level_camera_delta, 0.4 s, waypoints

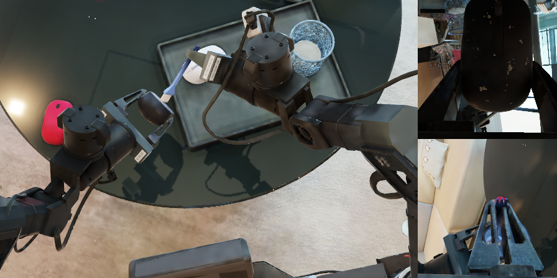R -23 811 328, -74 42 53, 57 80 16, 6. L -94 879 256, 55 51 66, -69 -17 70, 62. Camera 1081, 0 97 23, 100 0 0

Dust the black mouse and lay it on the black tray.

R500506503499499501494 L501499500500500500459
